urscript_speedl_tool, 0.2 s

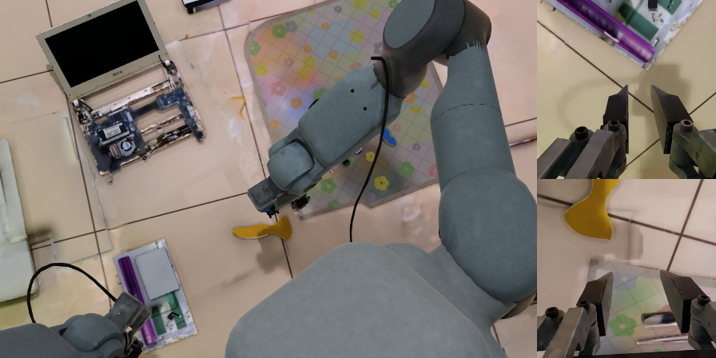R 46 1399 253, 0 100 0, -54 0 84, 41. L -273 1321 -48, 0 100 0, 83 0 -56, 18. Camera 1467, 0 98 20, 100 0 0

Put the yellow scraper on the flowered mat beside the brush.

speedl(in_tool([0.221, -0.054, 0.011, 0.02, 0.00, 1.25]), a=5) # right
rq_move(151) # right
speedl(in_tool([0.000, 0.000, 0.000, 0.00, 0.00, 0.00]), a=5) # left
rq_move(211) # left
